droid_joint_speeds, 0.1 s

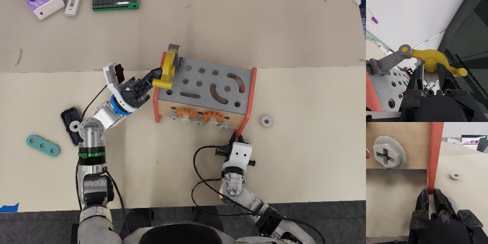R joints -3 -46 42 -22 43 -3 -59, 282 -171 22, 93 -19 -32, -20 -98 1, 10. L joints -46 19 7 21 -89 51 -32, 377 32 250, 44 -76 48, -58 17 79, 26. Camera 103 -6 847, 26 -1 -97, -2 -100 1

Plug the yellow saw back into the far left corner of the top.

[0.00, 0.00, 0.00, 0.00, 0.00, 0.00, 0.00, 1.00, 0.02, 0.00, -0.02, 0.01, 0.03, -0.02, -0.05, 1.00]
